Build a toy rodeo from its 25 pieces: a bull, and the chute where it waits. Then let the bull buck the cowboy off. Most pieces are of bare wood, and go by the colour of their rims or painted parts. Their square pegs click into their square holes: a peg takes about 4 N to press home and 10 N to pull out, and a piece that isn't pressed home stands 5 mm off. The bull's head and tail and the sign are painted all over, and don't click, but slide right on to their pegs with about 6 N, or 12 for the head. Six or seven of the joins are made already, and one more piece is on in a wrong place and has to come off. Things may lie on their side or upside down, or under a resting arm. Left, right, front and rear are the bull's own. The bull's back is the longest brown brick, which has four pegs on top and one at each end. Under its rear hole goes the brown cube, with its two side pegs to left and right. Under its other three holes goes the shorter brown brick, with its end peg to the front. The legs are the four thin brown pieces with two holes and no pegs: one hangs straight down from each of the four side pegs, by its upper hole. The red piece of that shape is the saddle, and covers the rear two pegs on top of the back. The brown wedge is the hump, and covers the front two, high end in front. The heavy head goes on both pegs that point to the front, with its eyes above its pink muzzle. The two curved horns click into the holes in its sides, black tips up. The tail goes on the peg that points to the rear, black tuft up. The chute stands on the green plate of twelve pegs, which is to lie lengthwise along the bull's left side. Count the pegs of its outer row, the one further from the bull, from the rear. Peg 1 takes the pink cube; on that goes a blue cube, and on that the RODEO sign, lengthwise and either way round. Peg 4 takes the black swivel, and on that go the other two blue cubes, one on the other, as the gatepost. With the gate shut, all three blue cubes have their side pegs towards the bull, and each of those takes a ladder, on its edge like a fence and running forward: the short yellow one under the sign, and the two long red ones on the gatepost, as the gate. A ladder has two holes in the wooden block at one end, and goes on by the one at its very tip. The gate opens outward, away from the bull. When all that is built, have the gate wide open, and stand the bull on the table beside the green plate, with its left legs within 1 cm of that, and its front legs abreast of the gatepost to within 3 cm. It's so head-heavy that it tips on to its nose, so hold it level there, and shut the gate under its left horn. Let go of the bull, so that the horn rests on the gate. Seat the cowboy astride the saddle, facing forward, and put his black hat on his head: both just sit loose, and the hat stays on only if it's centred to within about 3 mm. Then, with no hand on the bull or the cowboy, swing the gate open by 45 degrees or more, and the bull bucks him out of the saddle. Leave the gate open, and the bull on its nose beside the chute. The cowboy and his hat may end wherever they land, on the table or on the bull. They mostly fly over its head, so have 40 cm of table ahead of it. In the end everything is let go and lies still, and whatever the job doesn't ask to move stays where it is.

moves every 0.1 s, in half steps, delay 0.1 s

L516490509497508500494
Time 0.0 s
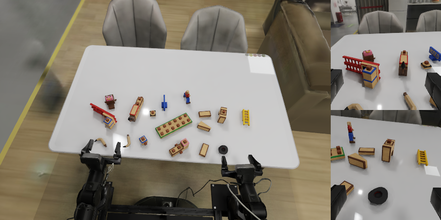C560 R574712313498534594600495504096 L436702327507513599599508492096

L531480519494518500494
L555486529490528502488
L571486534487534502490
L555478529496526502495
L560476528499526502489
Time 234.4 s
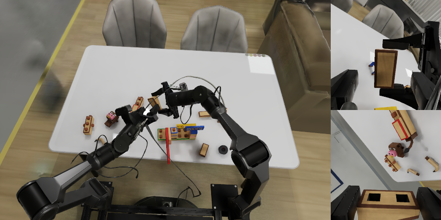C560 R488682363422559521533567434062 L485677355543527586578440480059

L511504520
L510504522
L505500515
L504498514
L503496515
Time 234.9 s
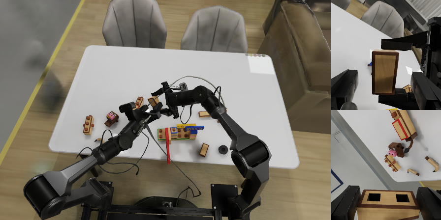C560 R488682363422559521533567434062 L487679359545529585578441479059

L501498517
L501498517
L500496516
L498492511
L496490507
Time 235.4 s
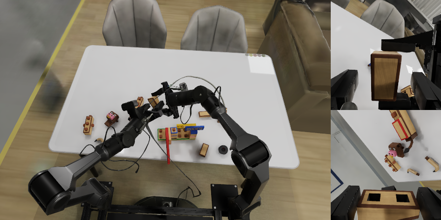C560 R488682363422559521533567434062 L489681361545529584578441479059

L493488505504496498460
L492488503504496498460
L492488503504496498460
L490488505504496495470
L490488505505496497470
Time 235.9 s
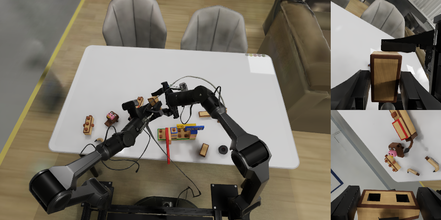C560 R488682363422559521533567434062 L489681361545530584578442479031

L495488503503496497470
L493490502
L493492502
L495492503
L495492503
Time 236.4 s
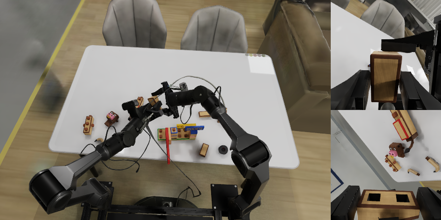C560 R488682363422559522533567434062 L489681361545529585578442479031

L496494502
L496494502
L496494502
L496494502
L496494502
L496494502
L496494502
L497496503
L497496503
L497496503
L499496502
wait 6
R500502500499498502517
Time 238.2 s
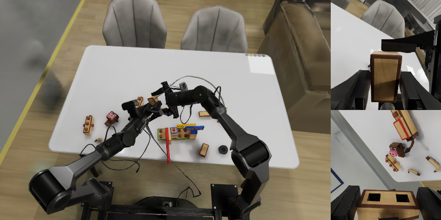C560 R488682363422559522533568434062 L489681361545529585578442479031

R500502500499498502517
R498502499500498500515
L505506497
R502504501 L507508495499506502490
R502504501 L507508495
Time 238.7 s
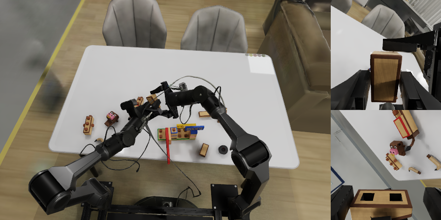C560 R488681362422558521532567433079 L488679362543527586578440480031

R502504501 L507508495
R513496498 L504510495498504506490
R525486492 L505510494498502506490
R535478490 L505510494
R540468490 L503506497
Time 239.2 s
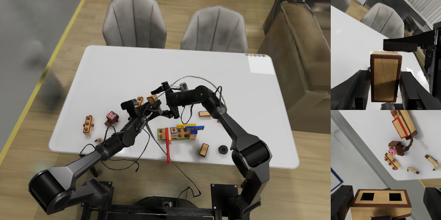C560 R489681362422559520533567433079 L488680362544528585578442479031

R540464490 L485516521490504512490
R539462489 L468528541483506525490
R528470492 L460538553477516536490
R514478499 L465550549473526540490
R506484502 L467552545470534538490
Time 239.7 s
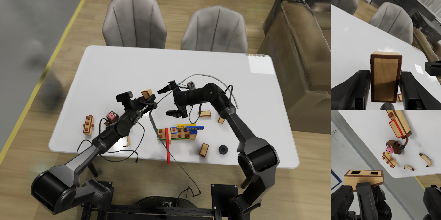C560 R496677360422560519535566433079 L481680370541536584584450481031

R502488504 L468548541470540535490
R502488504 L473544535468542528490
R502486504 L475544529466544524490
R502488504 L479552521463542521490
R500490503 L482556518459540520490
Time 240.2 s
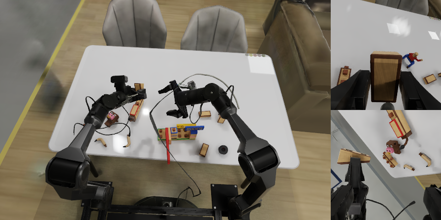C560 R497676360422560519534566434079 L469685382545558568589468469031

R499492504 L491568516455532519490
R499496504 L498576517453526521490
R499496504 L510584516453516521490
R499498504 L517586517455508522490
L521564503464504514490
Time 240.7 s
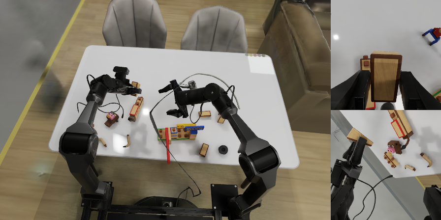C560 R497676360422559520534567434079 L462698392538580546590479461031

L526562501467500514490
L523566504467498519490
L521554500471498515490
L517558496472494518490
L514554493474492518490
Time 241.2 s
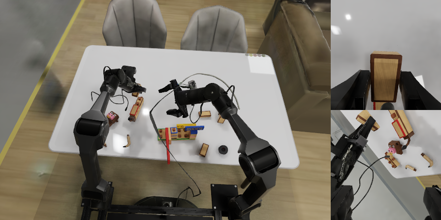C560 R497675360422559521533567434079 L462711399523591534593489466031

L514544493478492516490
L513540488483494514490
L513532485484494513490
L512524484485496511490
L511518481486496507490
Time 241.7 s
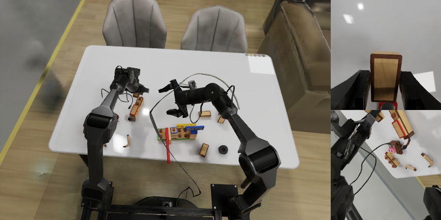C560 R497675360422559521533567434079 L462721404510595530596499472031

L511514472486498504490
L512512468486498501490
L512510468487500500490
L513512466487500500490
L513512466489500501490
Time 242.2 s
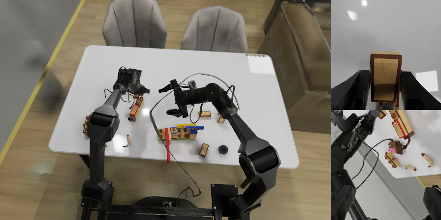C560 R497675360422559521533567434079 L462725405506596529596502473031

L512510465489500501490
L512506465487500500490
L513502466489500498490
L512498468489500498490
L512498468489500498490
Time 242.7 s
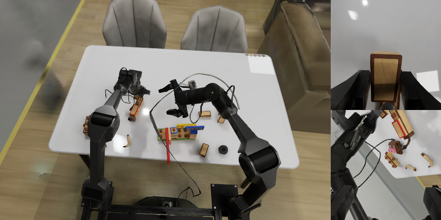C560 R497675360422559521533567434079 L462727405506596529596502473031

L513498466489500498490
L510498469490500499490
L508494475493500499490
L506490487
L502492494
L501496498
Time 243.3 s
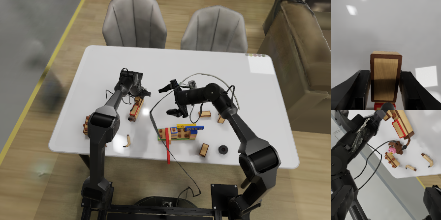C560 R497675360422559521533567434079 L463727401505597524596501473031

hold
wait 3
L497502497
L497504492498500499490
L495504488
L494506489497502500490
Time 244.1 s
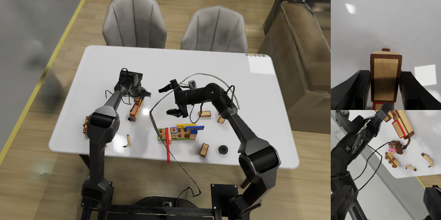C560 R497675360422559521533567434079 L463727399506597523596500473031

L494506492
L494506492
L495508493
L496510499
L496510502
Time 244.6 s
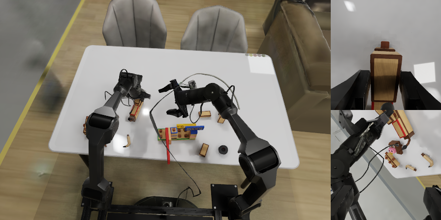C560 R497675360422559521533567434079 L462727397506598521596500473031

L496510502
L500508500
L504506501
L504506501
L502506504
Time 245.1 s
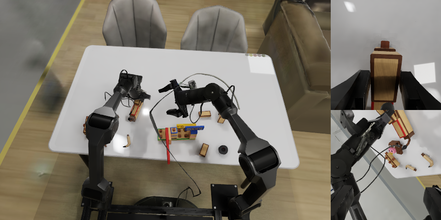C560 R497675360422559521533567434079 L462728397506597522596500473031

L498508506
L493508508
L492508506
L493508505
L495508503
L496510502
L500510500
L503510500
L503510500
L502510501
L499510504
L495510506
L493510505
L492510503
L493512502
L494512500
L497512500
L500512500
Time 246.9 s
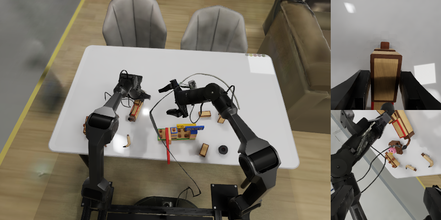C560 R497675360422559521533567434079 L462728397506597522596500473031

L499512502
L495514503
L495514503
L496514502
L497512503
L497514503
L497514503
L497512503
L497512503
L497510500
L497506500
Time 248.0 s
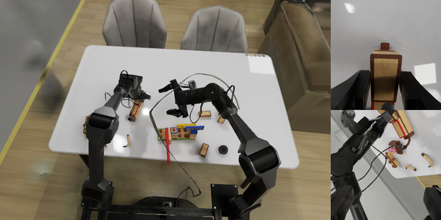C560 R497675360422559521533567434079 L462729398506597522596500472031

L497504500
hold
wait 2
L498516496496500502490
L498534490493500502490
L494558476486500504490
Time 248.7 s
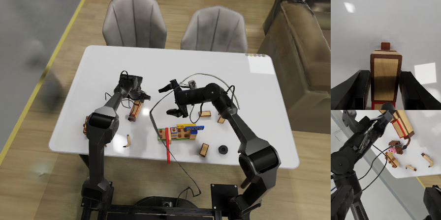C560 R497675360422559521533567434079 L462730398506597522596500472031

L490582465478500505490
L492582464478500505490
L488582458476502503490
L487582454473502501490
L487582457470502504490
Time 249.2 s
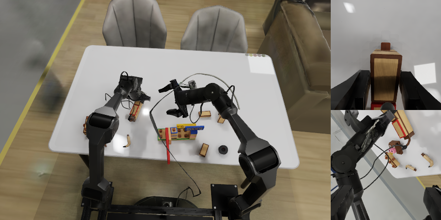C560 R497675360422559521533567434079 L462732398507597522596499472031

L488580456468500507490
L491580455471500512490
L492580457474498515490
L491580458477498514490
L490580457480496511490
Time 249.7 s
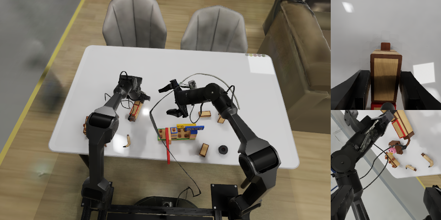C560 R497675360422559521533567434079 L462732398507597522596499472031

L487580457479496506490
L484580457477498502490
L485580456473500503490
L487580457469502502490
L494550474480502504490
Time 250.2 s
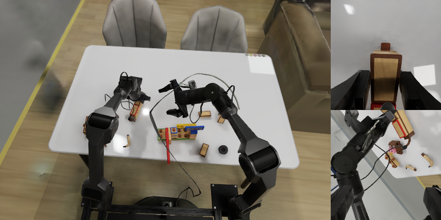C560 R497675360422559521533567434079 L462732398508597523596499473031

L499520492493502505490
L501506498497500503490
L502492501500500503490
L500494500
hold
hold
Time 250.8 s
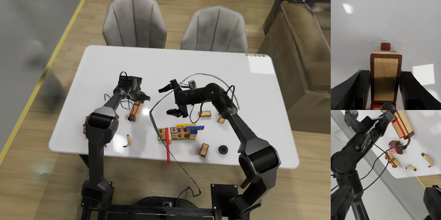C560 R497675360422559521533567434079 L462732398508597523596499473031

hold
L498498499499500502517
L500498500499500502517
L501498498499500502515
hold
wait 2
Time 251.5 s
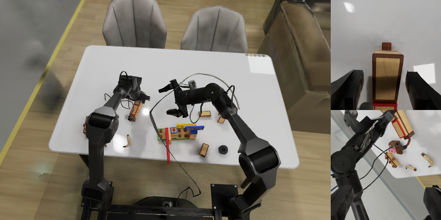C560 R497675360422559521533567434079 L462732398507597522596499473047

hold
L500484497
L498468493503500497500
L495448485
L491432479
L489452470503500500509
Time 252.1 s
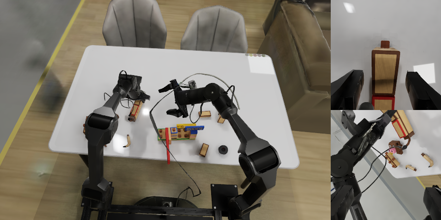C560 R497675360422559521533567434079 L462727397507597523596499473047

L489478464503500500509
L489500464501500498505
L488504477
L494506492
L497508500
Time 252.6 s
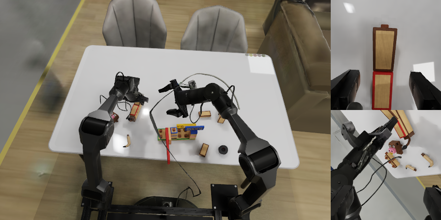C560 R497675360422559521533567434079 L460724390507597523596500473055

L499514504
L498516506
L499518507
L499516504
L499516502
